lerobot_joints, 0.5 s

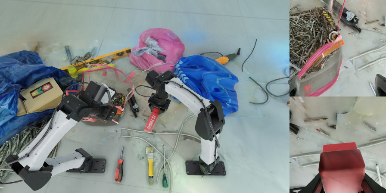R joints 39 112 102 -82 -12 61, 258 -50 142, -15 15 -98, -38 -92 -9, 38. L joints -33 64 74 -71 -5 -3, 217 185 245, 45 -20 -87, -48 -88 -5, 86. Camera -151 0 956, 52 1 -85, 2 -100 0
{"right_j1.pos": 39.5, "right_j2.pos": 112.0, "right_j3.pos": 102.4, "right_j4.pos": -81.8, "right_j5.pos": -12.3, "right_j6.pos": 61.1, "right_grip.pos": 38, "left_j1.pos": -33.3, "left_j2.pos": 63.8, "left_j3.pos": 74.0, "left_j4.pos": -71.4, "left_j5.pos": -4.7, "left_j6.pos": -2.6, "left_grip.pos": 88}

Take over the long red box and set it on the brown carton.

{"right_j1.pos": 39.1, "right_j2.pos": 104.3, "right_j3.pos": 98.6, "right_j4.pos": -77.8, "right_j5.pos": -17.9, "right_j6.pos": 84.2, "right_grip.pos": 0, "left_j1.pos": -69.0, "left_j2.pos": 72.3, "left_j3.pos": 68.7, "left_j4.pos": -58.9, "left_j5.pos": -20.9, "left_j6.pos": -17.2, "left_grip.pos": 85}
